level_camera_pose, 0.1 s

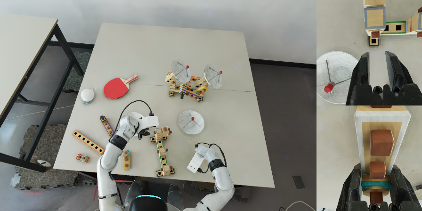R 247 1017 245, 14 97 19, -82 1 57, 32. L -40 886 320, 48 88 9, 20 -1 -98, 23. Camera 1050, 1 88 47, 100 -1 0
R562754311514597519418501557032 L490722330548588509520499402023

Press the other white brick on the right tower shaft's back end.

R562755311514597520417500556000 L490722330547588509520499402024
